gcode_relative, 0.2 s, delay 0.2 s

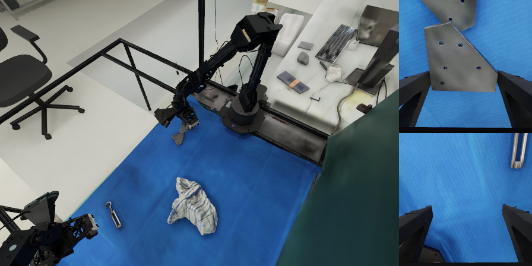R -160 -277 132, -1 -1 -100, 29 96 -1, 65. L -184 271 55, 2 2 -100, -94 33 -1, 60. Camera 131 -87 761, -29 42 -86, 83 56 0

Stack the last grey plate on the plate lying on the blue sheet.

T1 G91 G1 X0.0 Y0.0 Z0.0 A0.0 B0.0 C0.0 S65.5
T2 G91 G1 X-1.1 Y1.4 Z-14.5 A-0.2 B0.1 C0.1 S45.5
